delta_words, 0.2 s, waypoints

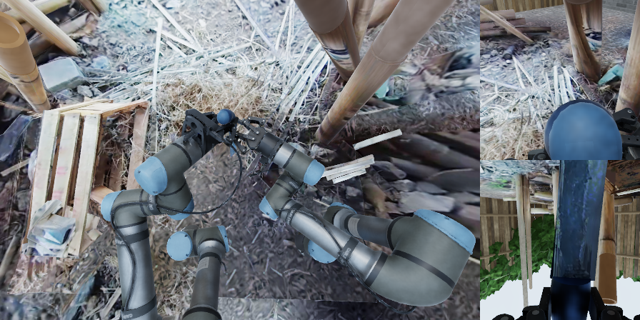R -47 625 284, -84 2 55, -55 0 -84, 36. L -51 579 286, 54 46 70, 79 -1 -61, 33. Camera 1141, -4 97 25, 100 4 0

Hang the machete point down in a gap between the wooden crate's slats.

R right 0 tipaway 0 close 30 L right 0 tipaway 0 close 33
